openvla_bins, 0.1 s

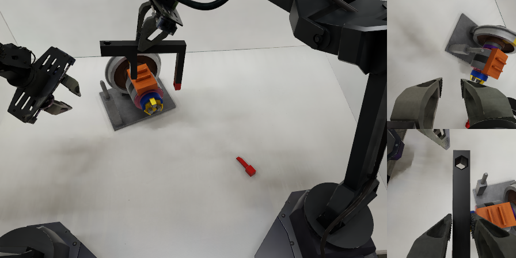R -109 -183 587, -58 65 50, -25 -72 65, 20. L -266 -64 605, 15 19 97, 54 -84 8, 27. Camera 715, -1 -56 -83

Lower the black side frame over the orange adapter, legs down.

122 126 138 132 128 121 0 124 131 129 127 129 140 105
